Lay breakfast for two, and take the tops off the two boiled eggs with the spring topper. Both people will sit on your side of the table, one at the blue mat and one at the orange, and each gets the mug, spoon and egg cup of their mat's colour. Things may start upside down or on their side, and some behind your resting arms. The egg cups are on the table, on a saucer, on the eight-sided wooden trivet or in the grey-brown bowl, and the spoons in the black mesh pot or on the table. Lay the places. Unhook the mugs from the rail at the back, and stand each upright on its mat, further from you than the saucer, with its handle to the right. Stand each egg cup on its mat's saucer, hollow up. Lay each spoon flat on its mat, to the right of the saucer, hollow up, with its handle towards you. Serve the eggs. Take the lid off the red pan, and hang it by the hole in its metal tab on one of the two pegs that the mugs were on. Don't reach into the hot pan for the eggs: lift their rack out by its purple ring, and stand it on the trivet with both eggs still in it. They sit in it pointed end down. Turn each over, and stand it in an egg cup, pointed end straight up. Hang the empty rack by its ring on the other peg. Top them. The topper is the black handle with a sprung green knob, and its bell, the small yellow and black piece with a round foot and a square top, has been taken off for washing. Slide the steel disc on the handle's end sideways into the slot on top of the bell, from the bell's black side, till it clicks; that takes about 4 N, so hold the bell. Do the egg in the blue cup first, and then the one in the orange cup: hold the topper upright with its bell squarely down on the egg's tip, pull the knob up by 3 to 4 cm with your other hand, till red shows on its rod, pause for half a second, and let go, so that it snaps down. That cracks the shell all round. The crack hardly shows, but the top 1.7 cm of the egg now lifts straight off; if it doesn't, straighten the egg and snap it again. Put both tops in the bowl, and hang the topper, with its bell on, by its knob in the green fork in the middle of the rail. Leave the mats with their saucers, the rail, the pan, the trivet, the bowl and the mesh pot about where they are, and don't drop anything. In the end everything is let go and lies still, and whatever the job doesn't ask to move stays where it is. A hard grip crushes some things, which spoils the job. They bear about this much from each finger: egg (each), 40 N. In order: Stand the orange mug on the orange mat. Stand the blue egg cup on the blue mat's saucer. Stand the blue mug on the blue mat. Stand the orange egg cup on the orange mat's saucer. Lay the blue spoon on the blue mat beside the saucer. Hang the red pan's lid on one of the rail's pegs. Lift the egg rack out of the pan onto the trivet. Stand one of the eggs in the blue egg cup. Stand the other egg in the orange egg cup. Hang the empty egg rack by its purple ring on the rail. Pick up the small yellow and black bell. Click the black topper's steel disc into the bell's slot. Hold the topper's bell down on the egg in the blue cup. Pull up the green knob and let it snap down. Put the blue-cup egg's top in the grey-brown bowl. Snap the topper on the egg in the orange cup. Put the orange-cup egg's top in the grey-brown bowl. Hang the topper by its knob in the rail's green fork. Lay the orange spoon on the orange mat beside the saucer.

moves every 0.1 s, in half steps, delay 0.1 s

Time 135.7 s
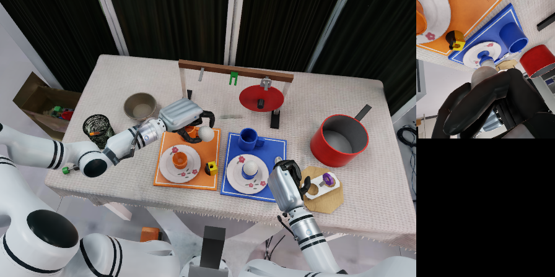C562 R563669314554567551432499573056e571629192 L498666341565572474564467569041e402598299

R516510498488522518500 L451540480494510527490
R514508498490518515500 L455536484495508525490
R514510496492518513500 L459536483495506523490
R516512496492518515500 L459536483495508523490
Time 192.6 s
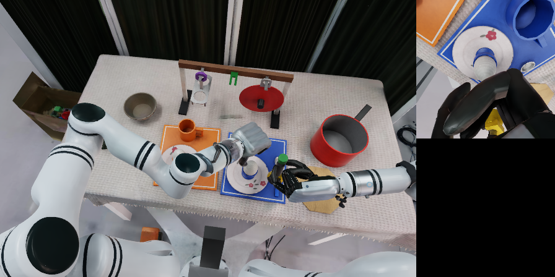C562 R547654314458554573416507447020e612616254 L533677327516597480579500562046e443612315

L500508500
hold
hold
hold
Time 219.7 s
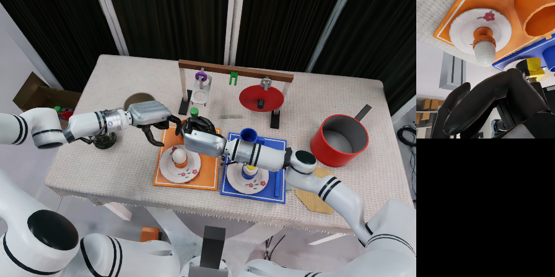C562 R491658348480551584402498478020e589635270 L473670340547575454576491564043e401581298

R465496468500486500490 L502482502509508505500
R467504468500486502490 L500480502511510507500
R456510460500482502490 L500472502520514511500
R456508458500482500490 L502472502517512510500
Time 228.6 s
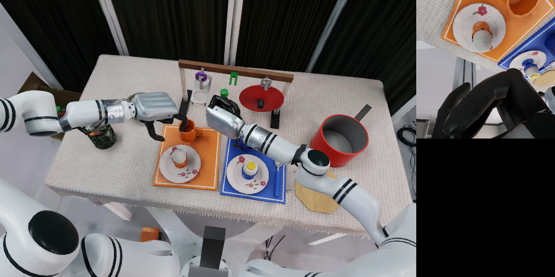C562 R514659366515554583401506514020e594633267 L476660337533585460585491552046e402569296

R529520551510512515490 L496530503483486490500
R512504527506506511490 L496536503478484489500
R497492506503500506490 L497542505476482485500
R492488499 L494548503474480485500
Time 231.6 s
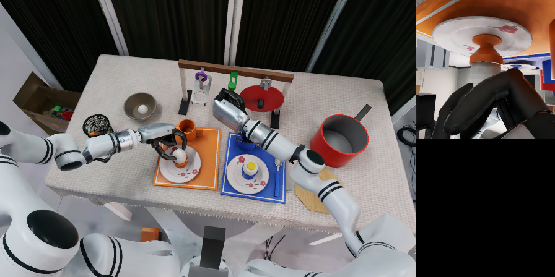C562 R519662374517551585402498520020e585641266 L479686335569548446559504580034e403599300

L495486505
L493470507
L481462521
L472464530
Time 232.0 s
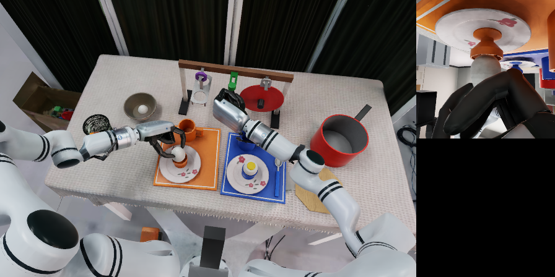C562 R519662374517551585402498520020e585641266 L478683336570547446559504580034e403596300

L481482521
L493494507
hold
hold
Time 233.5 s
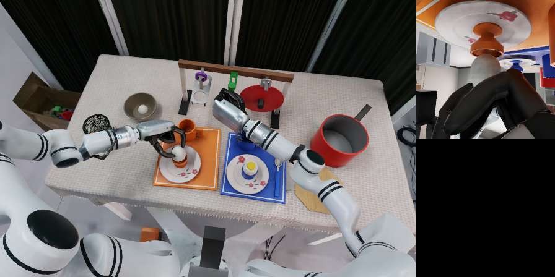C562 R519662374517551585402498520020e585641266 L479682335569548446560504580034e403596300

L500512500
L502514498
L500516498
L501510496500500500524
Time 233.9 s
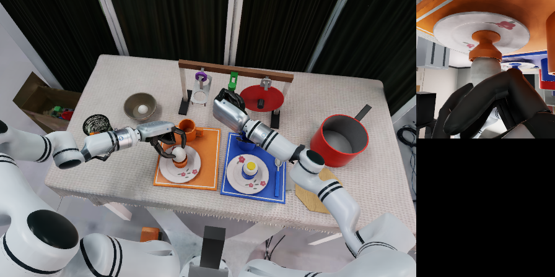C562 R519662374517551585402498520020e585641266 L479685336569548446559504580034e403598300

L502504498500500502524
L502500498500500500519
L500500500500500500505
hold
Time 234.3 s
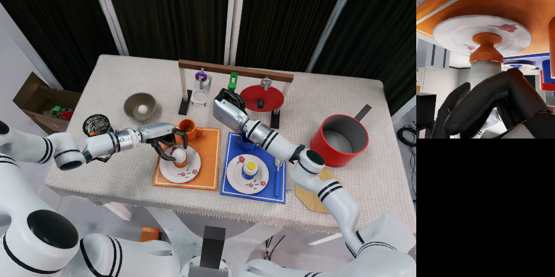C562 R519662374517551585402498520020e585641266 L479686335569549446560504580046e403599300

hold
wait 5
L500500498504500497500
L498498498507500495500
L498498498503500495460
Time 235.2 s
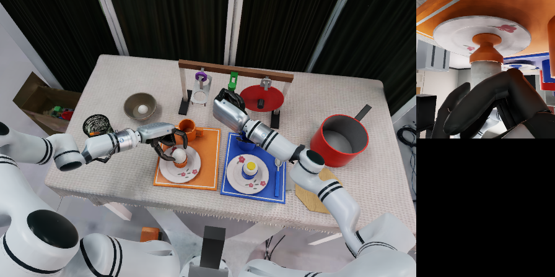C562 R519662374517551585402498520020e585641266 L479686335569549447560502580046e403599300

L500498500502500498460
L500500500502500500472
L502500500502500500472
L502498500500500498472
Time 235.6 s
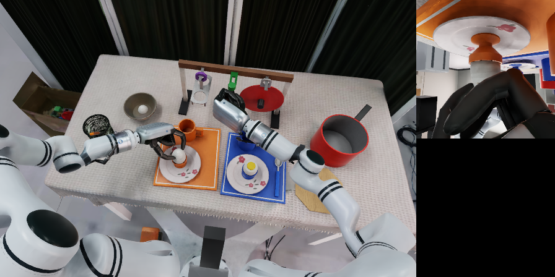C562 R519662374517551585402498520020e585641266 L478686335570549448560500580033e403600299

L502492500
L500488500
L500480500
L498476502
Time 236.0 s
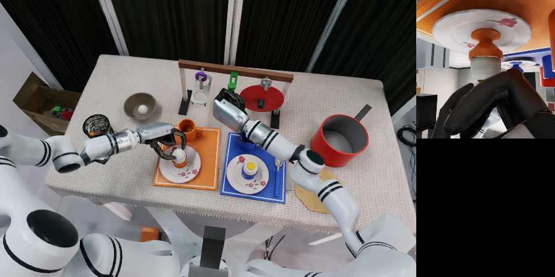C562 R519662374517551585402498520020e585641266 L479684334570548447560500580033e402599299

L499484504
L499494504
hold
hold
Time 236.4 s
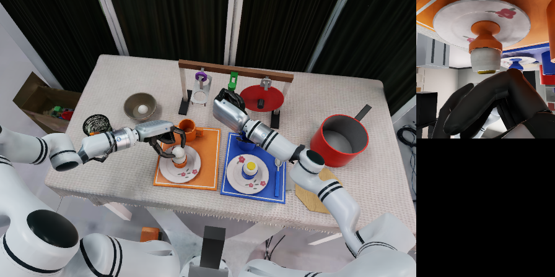C562 R519662374517551585402498520020e585641266 L479682335570548447560500580033e402597299

L494494529505492503490
L488490558511482507490
L486488562511482507490
L484496559507482507490
L481502565509480509490
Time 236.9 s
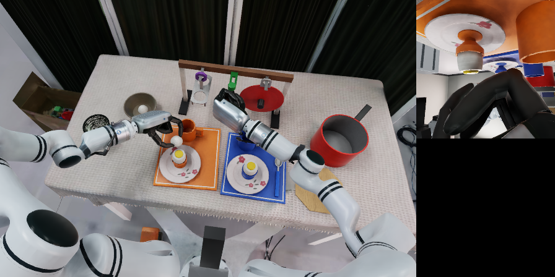C562 R519662374517551585402498520020e585641266 L477680345572555458552497585033e401596298

L477504568511478509490
L474508564509478509490
L468510565508476511490
L468510561508476511490
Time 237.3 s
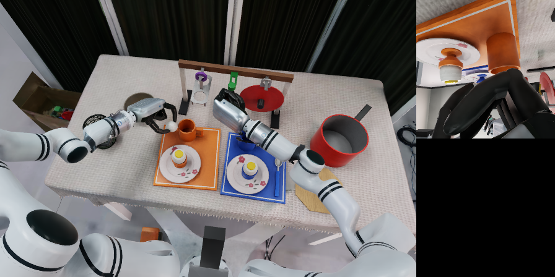C562 R519662374517551585402498520020e585641266 L471682358572564473540494592033e400598296

L465510555506478511490
L461514554504478514490
L462512548504478512490
L462510544504478512490
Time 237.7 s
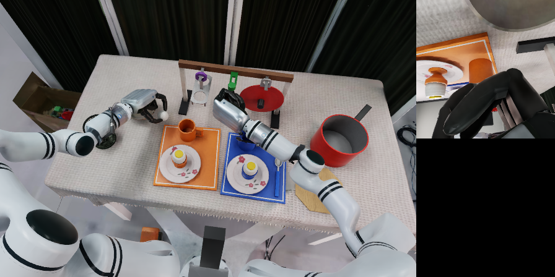C562 R519662374517551585402498520020e585641266 L463684370567573488526492596033e401601296

L452512545504478516490
L457510538504480514490
L454512531502480516490
L445514530501478520490
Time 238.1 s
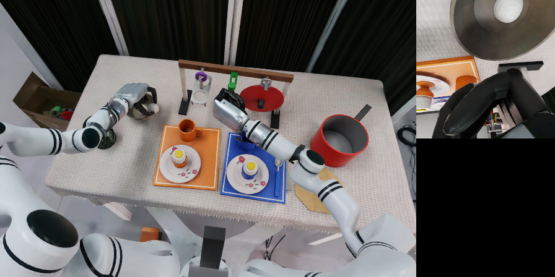C562 R519662374517551585402498520020e585641266 L454687378559580499513491599033e403600300

L453510527500482514490
L460512520500486512490
L464518515500488512490
L471520512499488510490
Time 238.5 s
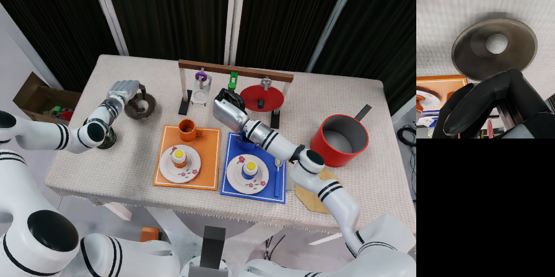C562 R519662374517551585402498520020e585641266 L445689383550587505503492600033e407599303

L477516511501492508490
L483512508501494506490
L488514504501496506490
L494514501
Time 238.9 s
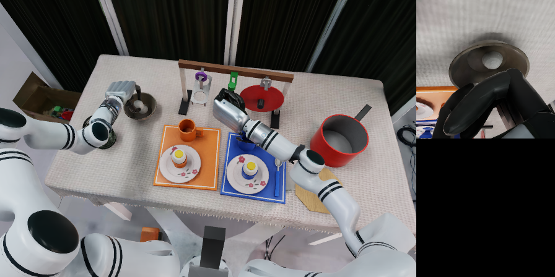C562 R519662374517551585402498520020e585641266 L441692385544589508498492600033e409601305

L498516500
L496516501
L498516498
L498514498
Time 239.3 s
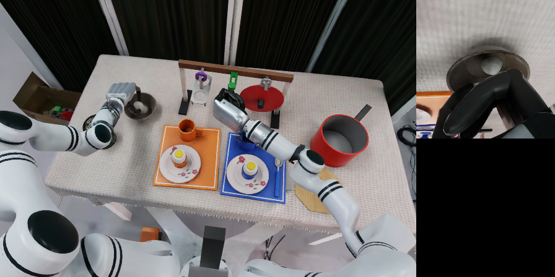C562 R519662374517551585402498520020e585641266 L440695385544589509497491600033e410604305

L498508500500498500519
L498504498500498500519
L498500500500500500516
L500500500500500500505
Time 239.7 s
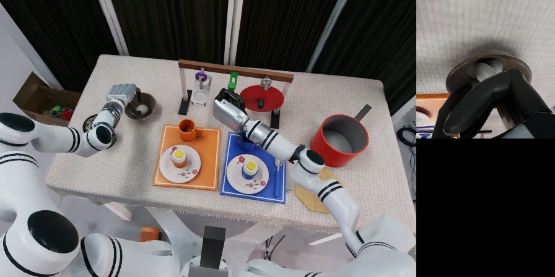C562 R519662374517551585402498520020e585641266 L440696385544589509497492600039e411605305

hold
hold
hold
hold
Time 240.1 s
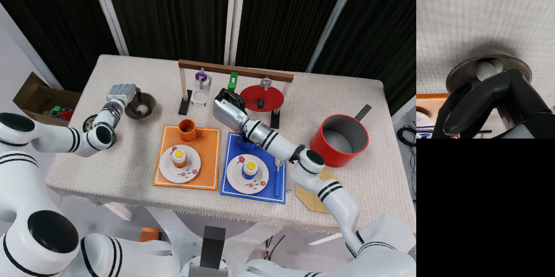C562 R519662374517551585402498520020e585641266 L440696385544589509497492600040e411605305

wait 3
R501500506500500502490
R503500510503500504490
R503496510
R499496510
R500496514
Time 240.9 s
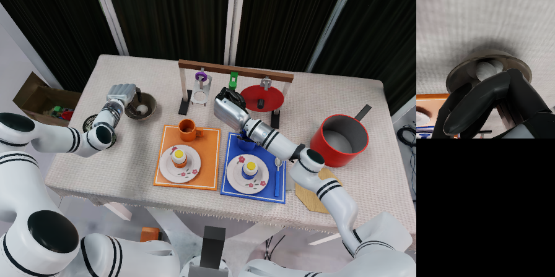C562 R519662375516550585402497520020e583641267 L440696385544589509497491600040e411605305

R502498512
R502498512
R502498514
R502498512
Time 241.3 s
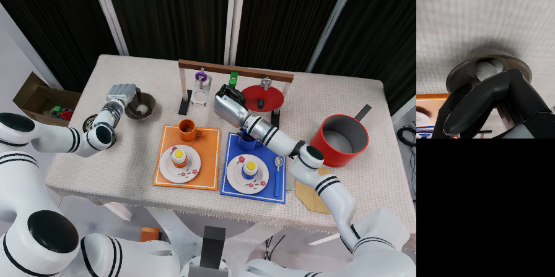C562 R520662378516550585402496520020e582640269 L440696385544589509497491600040e411605305

R501498510
R502498512
R502498512
R502496512
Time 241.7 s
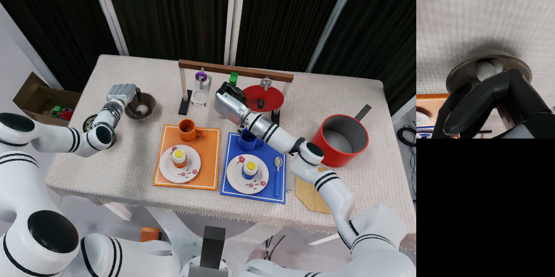C562 R520662380516550585402496520020e581639271 L440696385544589509497491600040e411605305

R502498514
R502496512
R504498512
R504500512
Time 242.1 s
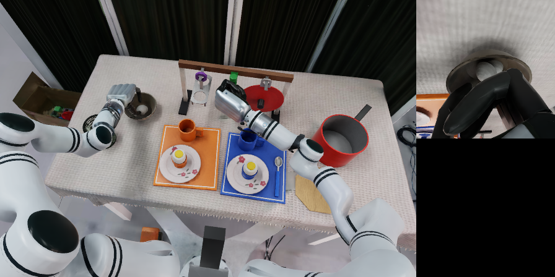C562 R520662382516550585402496520020e580639273 L440696385544589509497491600041e411605305

R503500510
R501504506
R501510504
R500510502
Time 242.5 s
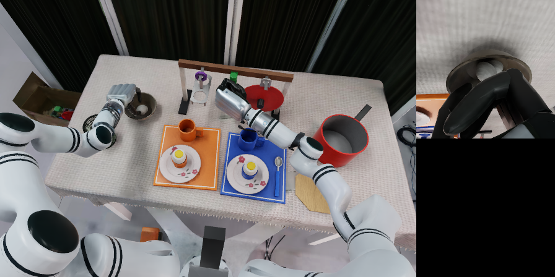C562 R521663384516550585402496520020e579638274 L440696385544589509497491600041e411605305

R502504502500500502529
R500498502502500502529
R500498502500500502519
R500500500500500500506
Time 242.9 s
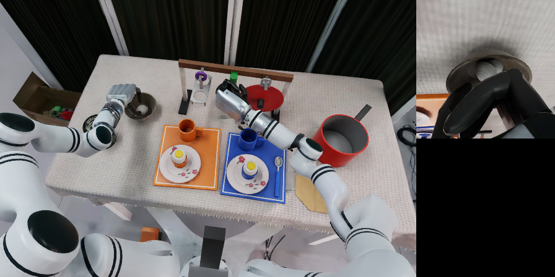C562 R521664384515549586402496520036e578638275 L440696385544589509497491600041e411605305

hold
hold
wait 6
L487474496500502502500
L473448492
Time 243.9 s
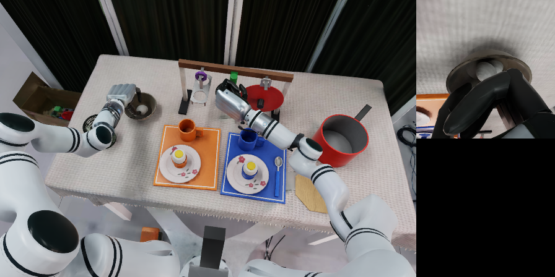C562 R521664384515549586402496520037e578638275 L440696385544589509497492600041e410604304

L465444497
L466446490503506504486
L467444482503514506486
L461442483503514508494
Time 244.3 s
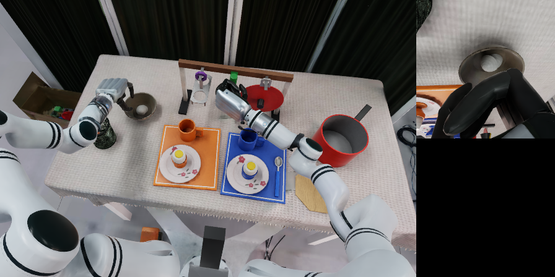C562 R521664384515549586402496520037e578638275 L434685382543590508501491600036e404594301

L466454474508522511500
L473464465510530515500
L474476459509534519500
L477478463511536519500
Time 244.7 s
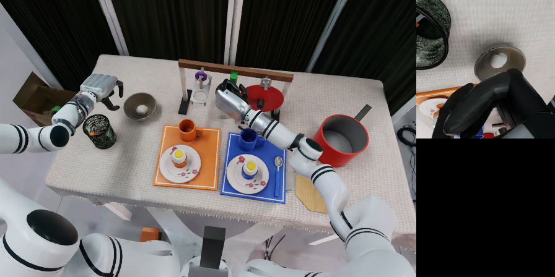C562 R521664384515549586402496520037e578639274 L428677376537593506518487597032e397587293

R495484475 L477482463511534519500
R491468449 L475482463511534519500
R493478461 L483488478508522513500
R505482461 L481492478508520513500
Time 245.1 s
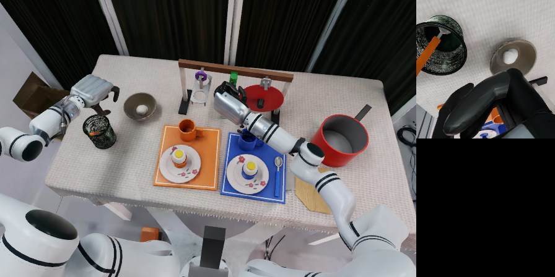C562 R519660378515549586402495520037e583640269 L425673369528596505541483590032e393583287

R509472448498498498500 L484488474508524511500
R507472449 L480488474506522513500
R531482457501498494500 L485488476506522513500
R547484457501498492500 L485488476508524511500
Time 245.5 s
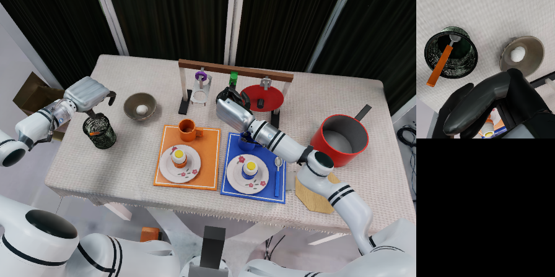C562 R522655369515549586402497519037e591638262 L422671364522597506555483581032e392581285

R553484460501498492500 L482490474508522511500
R556488466501496492500 L482490474508522513500
R560492470501494492500 L484488474508524511500
R565494473501494492500 L482488474506524511500
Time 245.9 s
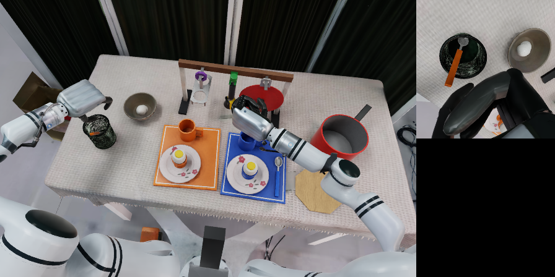C562 R533653361516548586401503517037e601633254 L419668359516598508569483570032e392579284

R563490475501494494500 L482488472506522513500
R567490477501496492500 L484488474508522513500
R567490477501496492500 L484488474508524511500
R568494479501496492500e517482474 L482492472506524511500
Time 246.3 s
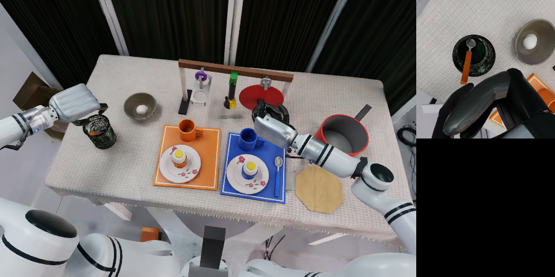C562 R547652356516546587401510513037e608626249 L417666354509599511581486557032e391578284

R566496479503496492500e511486476 L484496472506522511500
R560496480503496492500 L487498476505520509500
R537496487 L492498483503514506500
R528502496502498498500 L494514489503510506500
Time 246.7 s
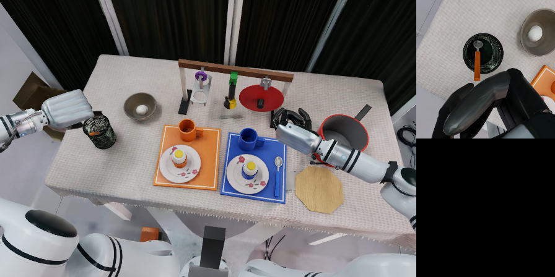C562 R559652352517544588402516511037e611623244 L414664350504599514589490544032e391579283

R526510500 L495528491503508506500
R527510502500498498500 L495530491501508504500
R516504502 L495522493500506502500
R514502502502496500500 L497518494500506502500
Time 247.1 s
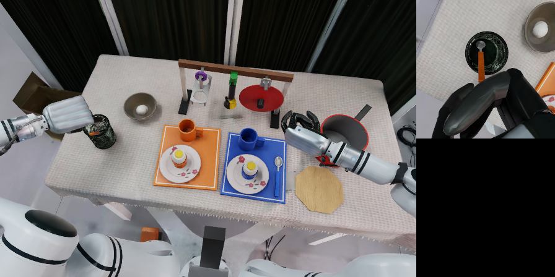C562 R565654352517544588402518510037e611622245 L413668348502599516592491539032e391583284

R512502502 L497516494
R508500501502498500500 L497514496500504502500
R506500501 L497514496
R508502503 L497514494500504502500
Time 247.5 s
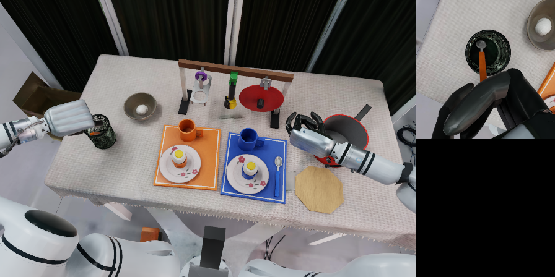C562 R569656352517543589402519509037e611622246 L412671348502599517593492536032e391586285

R506502503500498500500 L497512494
L497508496
R496494501 L498504498
R498494500
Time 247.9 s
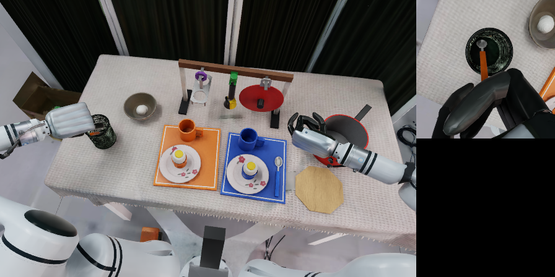C562 R570657352516544589402520508037e611622248 L412673347502599517593492535032e391588285

R498494500
R500496500
hold
hold
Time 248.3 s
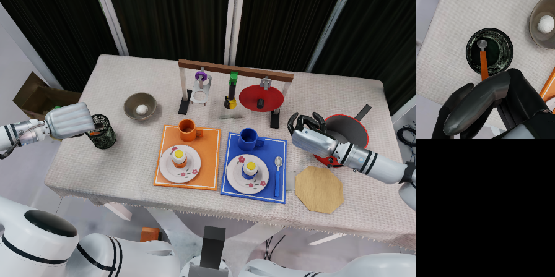C562 R570656352516543589402519508038e611622248 L412673347501599517593493535032e391589285

hold
L500516502500502502500
L501532506
L503534506
L505528505
L503522504
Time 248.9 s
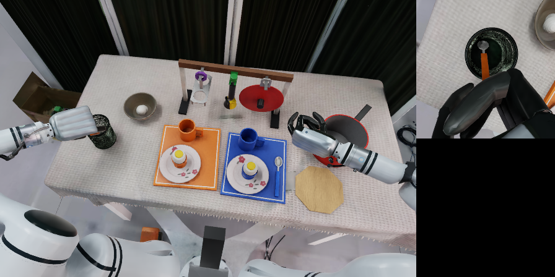C562 R570656352516543589402519508038e611622248 L412679348500599517594494534032e392594286

L503520504
L502512502502500500469
L502504500502500500469
L500500500500500500494
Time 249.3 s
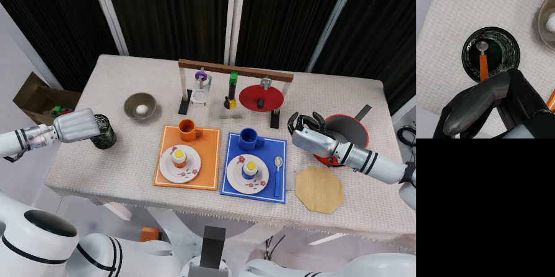C562 R570656352516543589402519508038e611622248 L412682348501598517594494534010e393598286

L500498502500500500494
L500498502500500500494
L506478499
L512458498
L506442501
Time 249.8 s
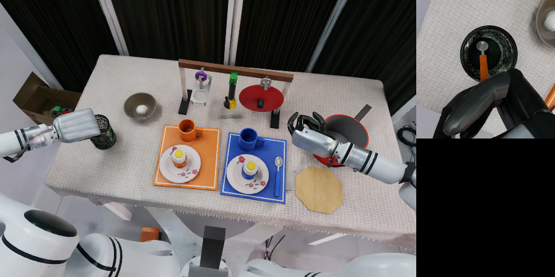C562 R570656352516543589402519508038e611622248 L413680348501599517594493534010e392595286

L501436504
L495430505
L492428503
L492428503
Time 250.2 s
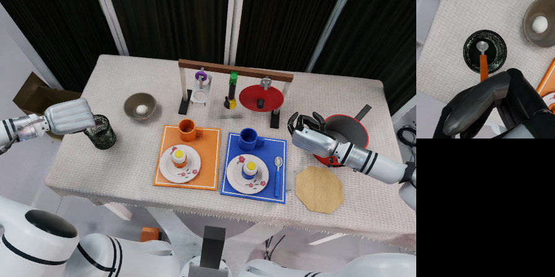C562 R570656352516543589402519508038e611622247 L413667348501599517594494534010e392582285

L492428503
L494456503
L498484502
hold
